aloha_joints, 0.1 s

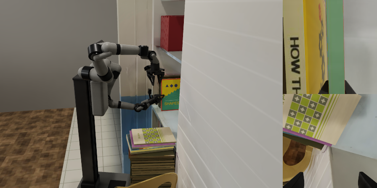R joints 1 135 46 -123 45 -10 -80, 430 -203 396, 9 -3 -100, 79 61 5, 49. L joints 31 -3 6 -108 -3 -35 3, 462 263 139, 87 29 39, 28 -96 8, 11. Camera 523 -1743 883, -12 93 -34, 99 12 0
[0.539, -0.050, 0.102, -1.882, -0.058, -0.619, 0.054, 0.12, 0.022, 2.351, 0.800, -2.146, 0.786, -0.181, -1.393, 0.54]

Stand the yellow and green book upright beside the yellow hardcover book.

[0.526, -0.051, 0.107, -1.834, -0.058, -0.642, 0.050, 0.00, 0.022, 2.351, 0.800, -2.146, 0.786, -0.181, -1.393, 0.56]
